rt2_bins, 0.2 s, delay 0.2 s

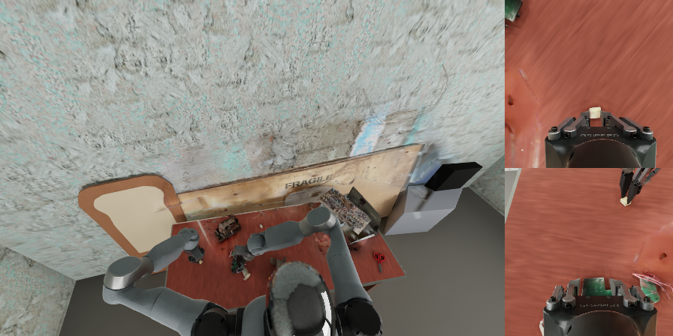R 330 223 26, -7 50 -86, 99 12 0, 47. L 379 416 17, 0 0 -100, -62 79 0, 17. Camera -94 80 1293, 69 0 -72, -3 -100 -3

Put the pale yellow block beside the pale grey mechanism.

0 128 128 128 128 128 128 135 127 129 145 128 128 128 255
